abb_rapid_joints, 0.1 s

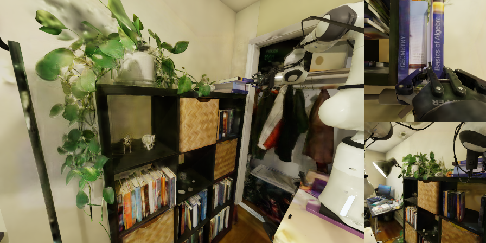R joints -48 6 -6 -107 96 105 -24, 575 -396 101, 94 34 -4, 4 1 100, 26. Camera 66 683 -46, 77 -61 -19, -61 -79 2
MoveAbsJ [-48.4,5.5,-6.2,-106.9,95.5,105.4,-23.6], vmax, fine, tool0;
g_MoveTo 25.8;

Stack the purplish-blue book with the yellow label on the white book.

MoveAbsJ [-49.3,5.9,-6.5,-108.9,97.3,101.6,-26.5], vmax, fine, tool0;
g_MoveTo 46.6;
